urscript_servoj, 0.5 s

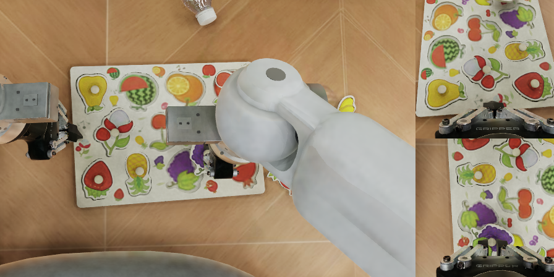R joints -34 66 -39 63 -24 -34 -54, 398 -153 50, 0 2 -100, 100 1 0, 11. L joints 30 -76 39 -37 4 4 44, 430 35 18, -1 -43 -90, -100 2 0, 0. Camera 300 -4 846, 15 -19 -97, -3 -98 18
servoj([-0.5944, 1.1504, -0.6763, 1.0973, -0.4182, -0.5878, -0.9421]) # right
rq_move(226) # right
servoj([0.5306, -1.3220, 0.6841, -0.6532, 0.0753, 0.0634, 0.7670]) # left
rq_move(255) # left

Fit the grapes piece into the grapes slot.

servoj([-0.8290, 1.2951, -0.2877, 1.0964, -0.6432, -0.7250, -0.9478]) # right
rq_move(237) # right
servoj([0.5319, -1.3239, 0.6862, -0.6454, 0.0769, 0.0638, 0.7667]) # left
